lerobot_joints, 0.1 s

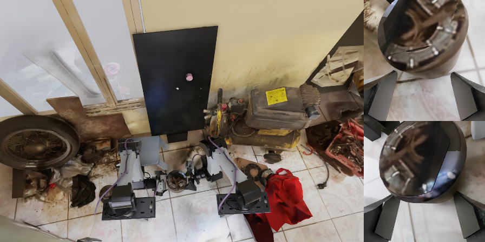R joints 19 205 84 62 -62 -32, 185 -15 61, -7 91 -41, 92 -10 -37, 87. L joints 3 207 77 50 66 97, 188 102 59, 13 -91 -40, -96 -1 -28, 87. Camera -112 34 1413, 46 -3 -89, -4 -100 1
{"right_j1.pos": 19.2, "right_j2.pos": 204.7, "right_j3.pos": 83.6, "right_j4.pos": 61.7, "right_j5.pos": -61.6, "right_j6.pos": -32.2, "right_grip.pos": 100, "left_j1.pos": 3.4, "left_j2.pos": 206.7, "left_j3.pos": 76.7, "left_j4.pos": 49.9, "left_j5.pos": 66.5, "left_j6.pos": 97.2, "left_grip.pos": 100}

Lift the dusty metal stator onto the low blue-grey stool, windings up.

{"right_j1.pos": 19.2, "right_j2.pos": 205.0, "right_j3.pos": 83.4, "right_j4.pos": 62.1, "right_j5.pos": -61.4, "right_j6.pos": -32.0, "right_grip.pos": 100, "left_j1.pos": 3.4, "left_j2.pos": 206.7, "left_j3.pos": 76.7, "left_j4.pos": 49.9, "left_j5.pos": 66.5, "left_j6.pos": 97.2, "left_grip.pos": 100}
